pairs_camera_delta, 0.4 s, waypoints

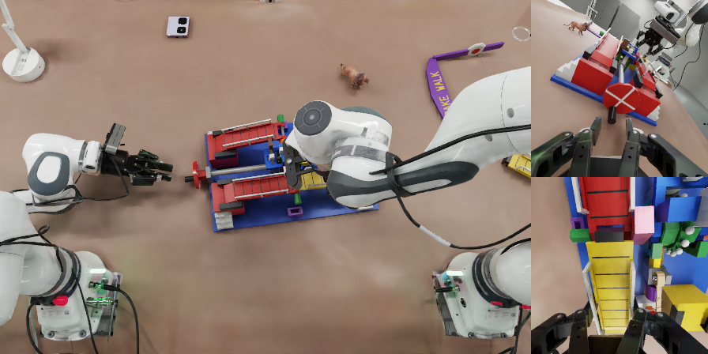R 176 -1 974, 26 31 92, -13 -93 35, 52. L -278 -10 1039, 94 20 29, 11 61 -78, 38. Camera 1027, -1 -35 -94

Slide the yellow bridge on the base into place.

R: position x=-1 y=+1 z=+1 rotation rx=-0.2 ry=+1.7 rz=-1.2 grip=-40 | L: position x=+0 y=+0 z=+0 rotation rx=+0.0 ry=+0.1 rz=+0.0 grip=-1
